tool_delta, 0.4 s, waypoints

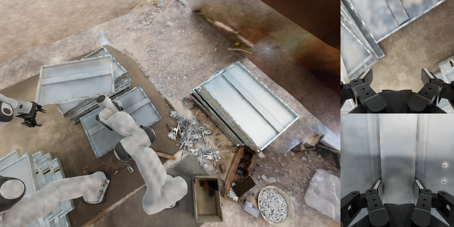R -478 1109 414, 2 100 -1, 54 -2 -84, 53. L -864 805 280, -1 100 0, 5 0 -100, 85. Camera 1171, 0 93 36, 100 0 0

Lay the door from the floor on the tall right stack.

R512515443499499500460 L500500500500500501500
